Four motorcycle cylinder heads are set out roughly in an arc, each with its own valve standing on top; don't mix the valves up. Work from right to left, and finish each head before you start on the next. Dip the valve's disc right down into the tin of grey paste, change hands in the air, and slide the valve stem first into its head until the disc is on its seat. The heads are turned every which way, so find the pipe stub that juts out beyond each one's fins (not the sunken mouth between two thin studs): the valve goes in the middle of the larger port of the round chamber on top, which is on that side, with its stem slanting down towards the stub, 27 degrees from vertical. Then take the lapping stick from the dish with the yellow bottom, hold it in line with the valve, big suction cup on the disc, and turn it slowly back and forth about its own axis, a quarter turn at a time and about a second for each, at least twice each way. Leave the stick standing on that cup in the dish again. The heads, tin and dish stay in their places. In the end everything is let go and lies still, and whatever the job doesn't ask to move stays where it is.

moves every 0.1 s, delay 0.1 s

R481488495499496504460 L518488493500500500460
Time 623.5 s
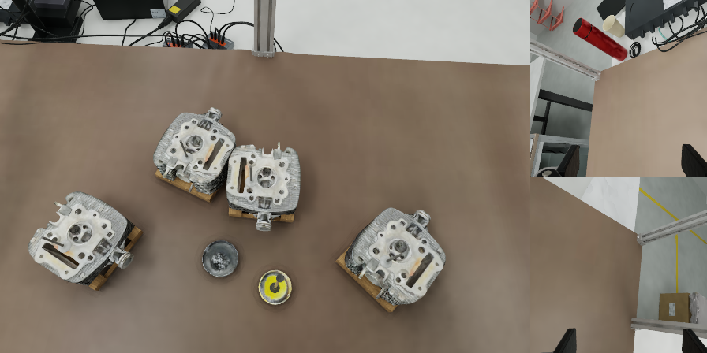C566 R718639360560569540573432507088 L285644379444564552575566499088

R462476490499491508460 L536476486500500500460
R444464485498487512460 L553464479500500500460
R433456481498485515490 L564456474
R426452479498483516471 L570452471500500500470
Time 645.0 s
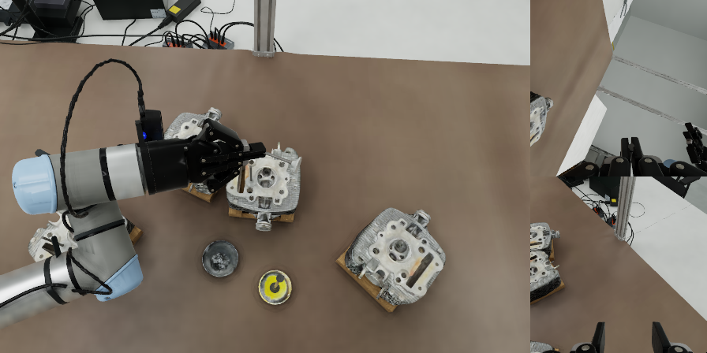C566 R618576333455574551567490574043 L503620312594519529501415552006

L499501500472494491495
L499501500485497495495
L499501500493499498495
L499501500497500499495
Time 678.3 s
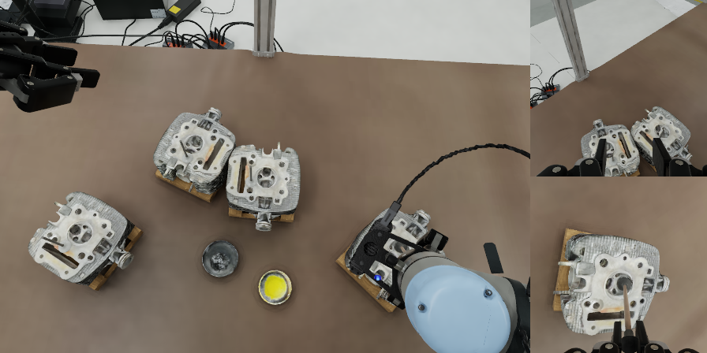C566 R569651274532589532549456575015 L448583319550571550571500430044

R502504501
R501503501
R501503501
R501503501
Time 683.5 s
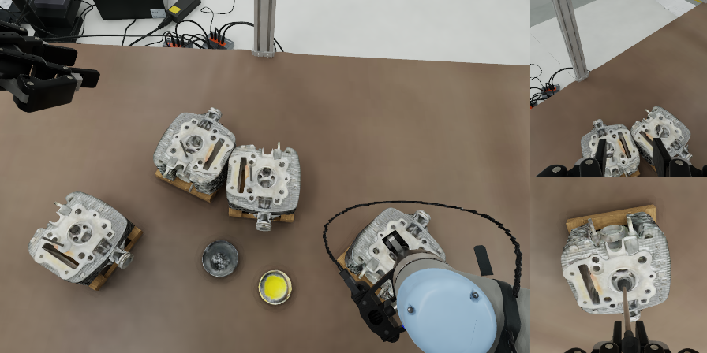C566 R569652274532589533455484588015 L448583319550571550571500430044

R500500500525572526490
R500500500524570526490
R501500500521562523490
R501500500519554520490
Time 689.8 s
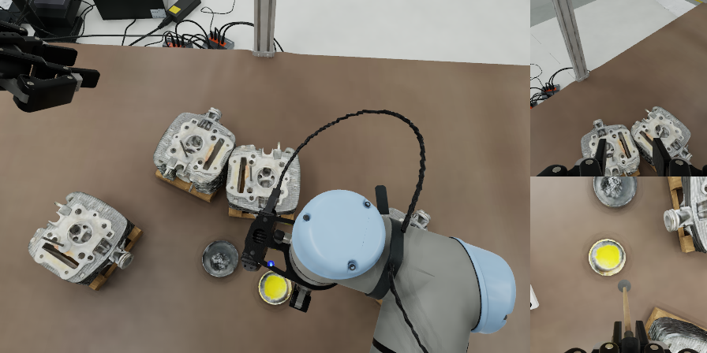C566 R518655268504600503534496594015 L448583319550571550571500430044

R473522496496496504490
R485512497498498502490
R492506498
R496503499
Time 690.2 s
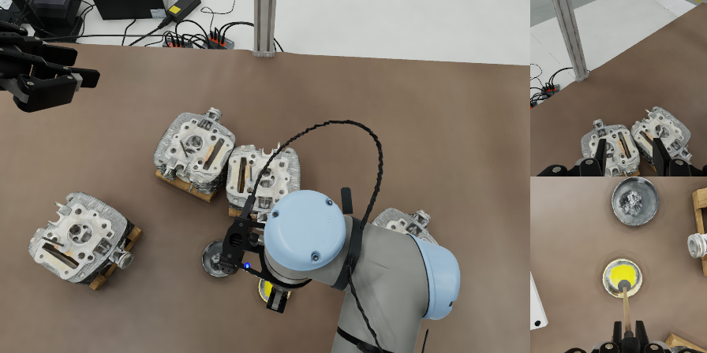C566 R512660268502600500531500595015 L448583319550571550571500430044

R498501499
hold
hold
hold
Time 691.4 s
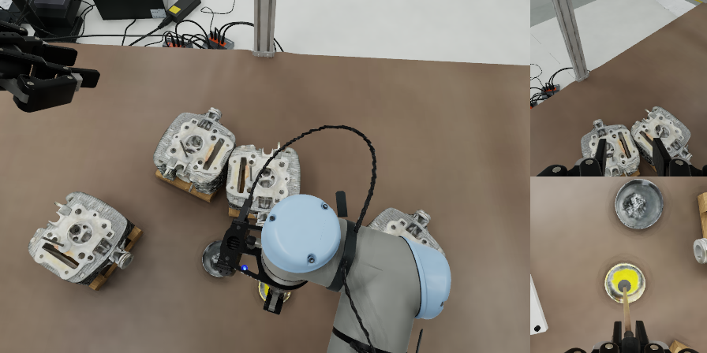C566 R511663267501600500531500595015 L448583319550571550571500430044

R502519501
R501518500
R501514500
R501511500
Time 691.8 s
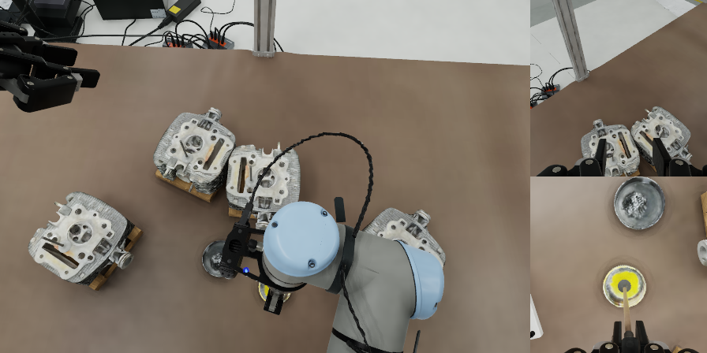C566 R511668267500600500530500595015 L448583319550571550571500430044

R502508500
R502506500
R502505501500501500529
R502503501500501500529
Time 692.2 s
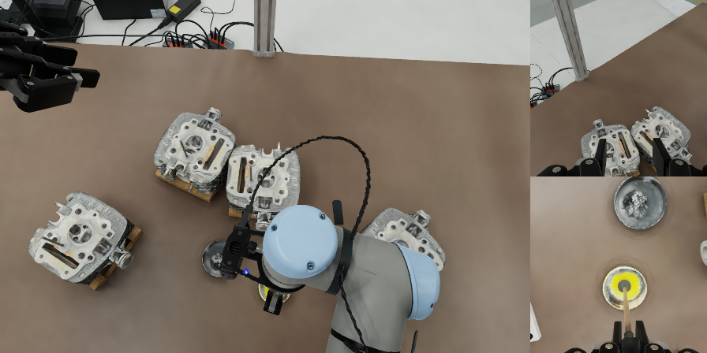C566 R511669267500600500530500595015 L448583319550571550571500430044

R502503501500500500529
R502502500500500500529
R502502500500500500518
R501501500
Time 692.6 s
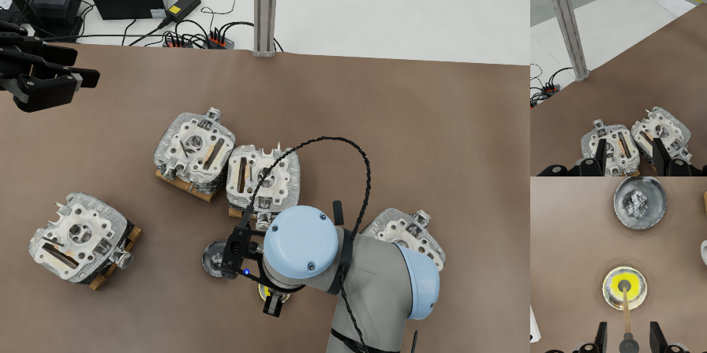C566 R511670267500600500531500595044 L448583319550571550571500430044

R501491500
R500480500
R500458500
R499437501
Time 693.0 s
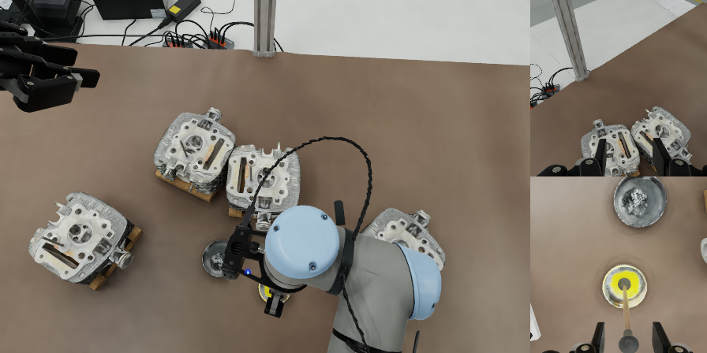C566 R512667267500600500531500595044 L448583319550571550571500430044

R511434508502499507500
R523437516505498514500
R534444522507497520500
R542450527509496524500
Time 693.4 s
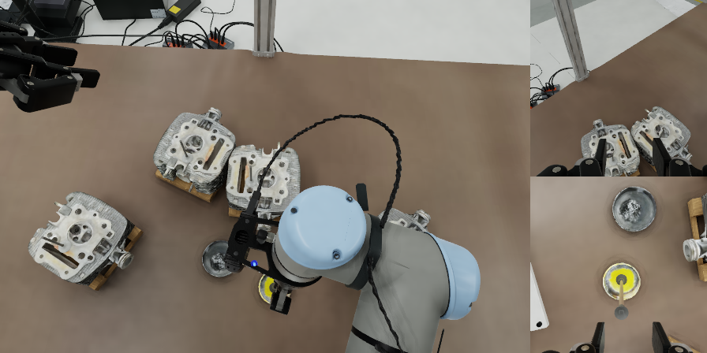C566 R514654269495600502530500595044 L448583319550571550571500430044

R546453529510496526500
R548453530511495527500
R548453530511495527500
R549453530512495527500
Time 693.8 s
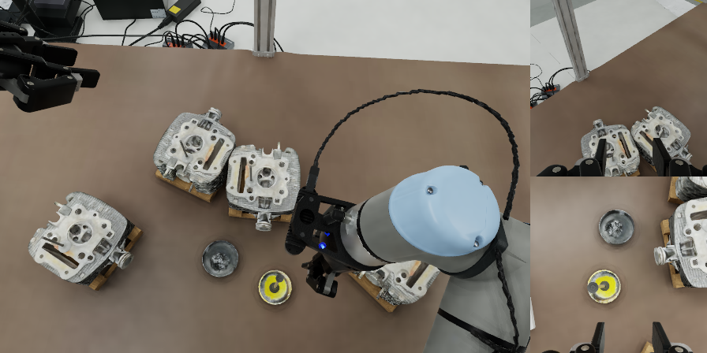C566 R526642277472595510527498596044 L448583319550571550571500430044

R549453529512495527500
R549453529512496527500
R544458525512496527500
R538464522512496527500
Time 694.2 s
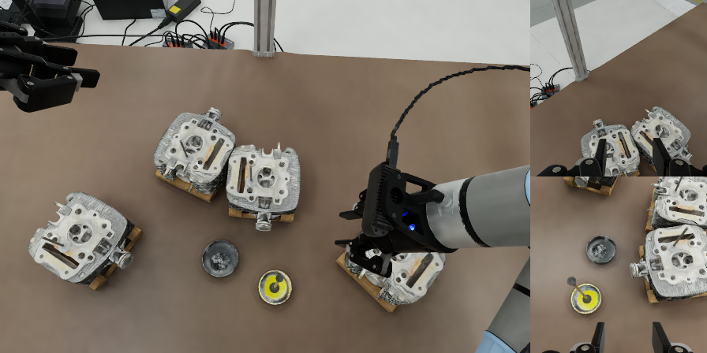C566 R537631284451585517524494597044 L448583319550571550571500430044

R527475515509497520500
R518484509507498514500
R510491504504499508500
R505496502502499504500
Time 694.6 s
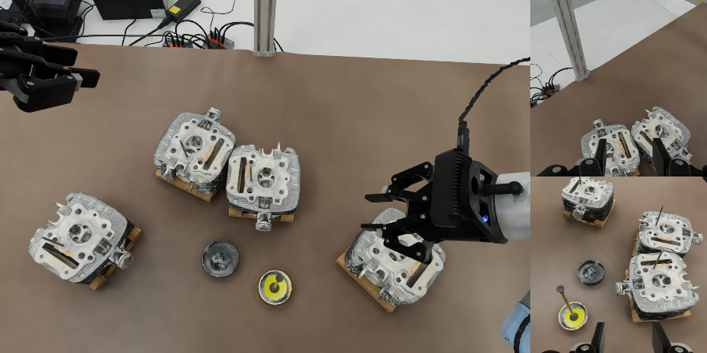C566 R544626288437575522523491597044 L448583319550571550571500430044

R502498501
hold
hold
hold
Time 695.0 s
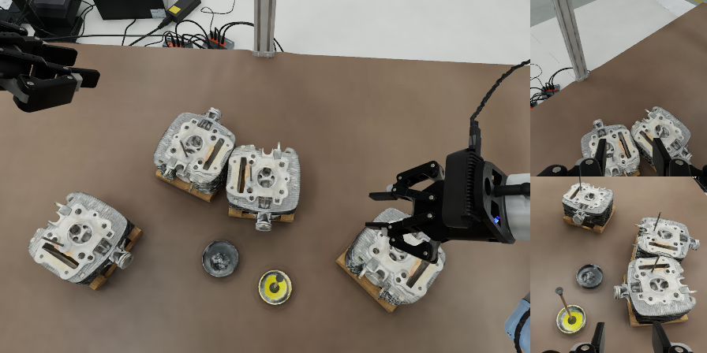C566 R544625288436573522523490597044 L448583319550571550571500430044

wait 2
L504504502
L513515507499503500500
L526532514499507500500
L541553520499512501500
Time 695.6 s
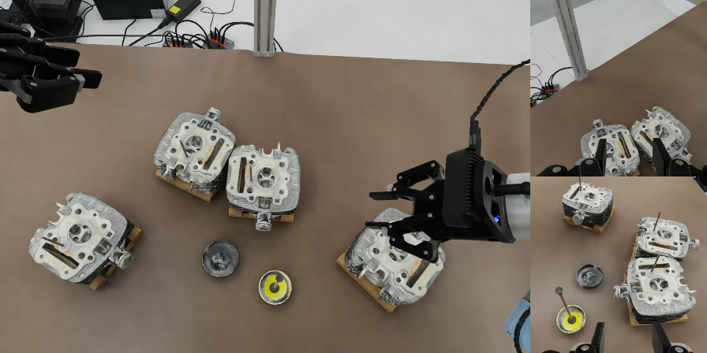C566 R544625288436574522523491597044 L450585320550571550570500429044

L555575522499517501500
L564596522500521501500
L568613517500524501500
L553591511500520500500
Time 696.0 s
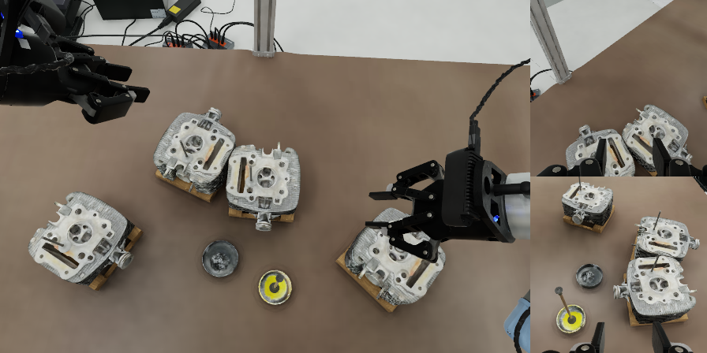C566 R544625288436574522523491597044 L463604326556572541559500419044

L551599504500520500500
L547604497500521499500
L545610490500521499500
L540610485500521499500
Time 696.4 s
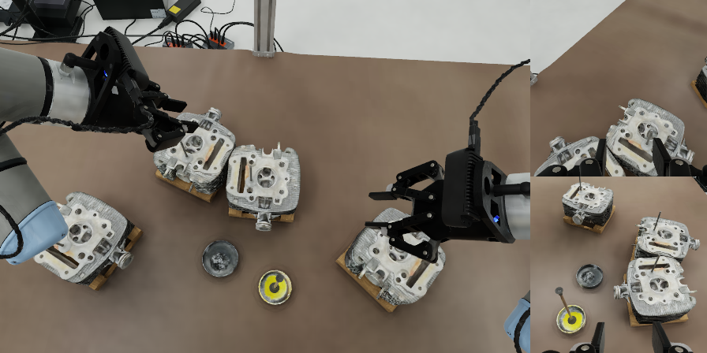C566 R544625288436574522523490597044 L475628327562572531544500410044

L532597482500518499500
L523575483500514499500
L515550487500509499500
L509529492500506499500
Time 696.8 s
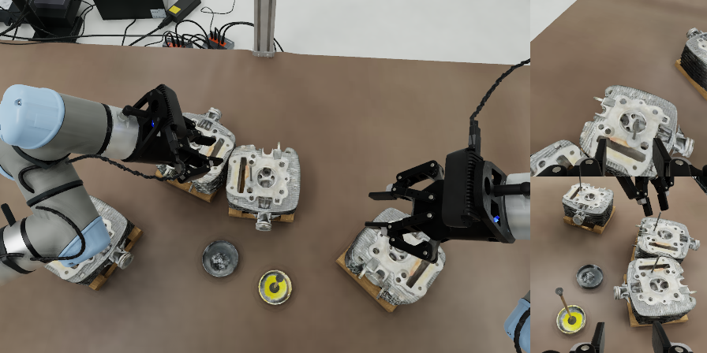C566 R544625288436573522523490597044 L482650323567571522531500405044

L505515495500503499500
L503507498
L502503499
hold
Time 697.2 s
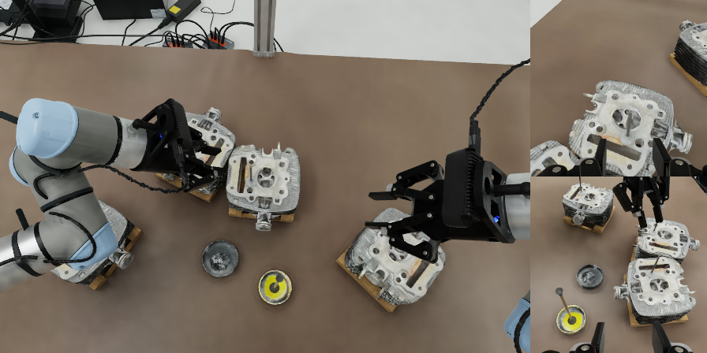C566 R544625288436573522523490597044 L483654322568571520529500404044

hold
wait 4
L509510503
L530532509
L551554513
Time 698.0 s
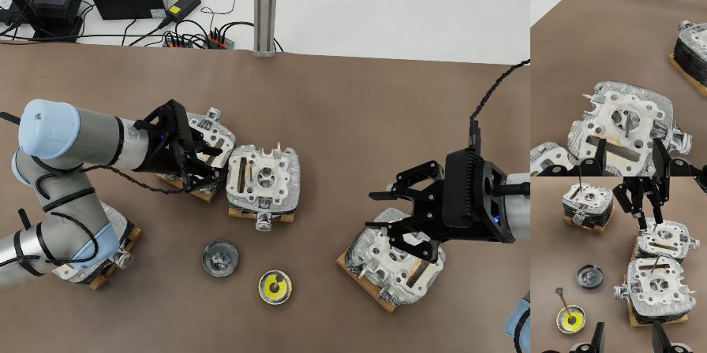C566 R544625288436573522523490597044 L485655322568571520529500404044

L556559513
L546547510
L530531506
L517517503
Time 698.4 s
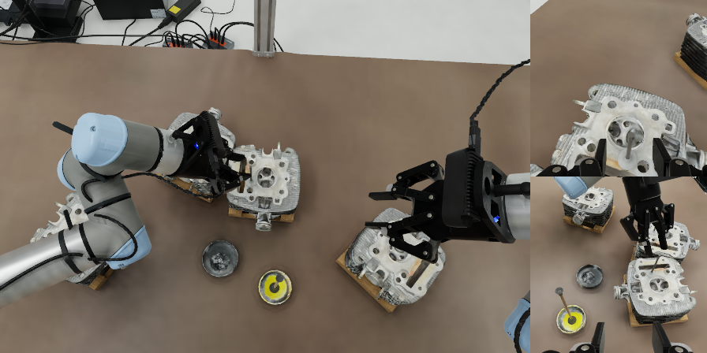C566 R544625288436573522523490597044 L497668325568571520529500404044

L508508501
L504504501
L501502500
hold
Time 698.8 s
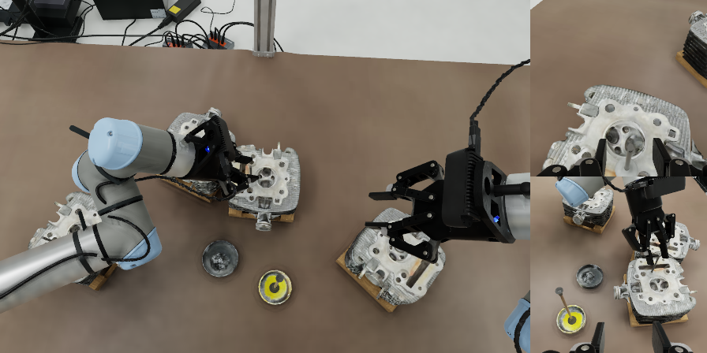C566 R544625288436574522523490597044 L499670325568571520529500404044

hold
hold
hold
L499499500500500500460
L499499500500500500460
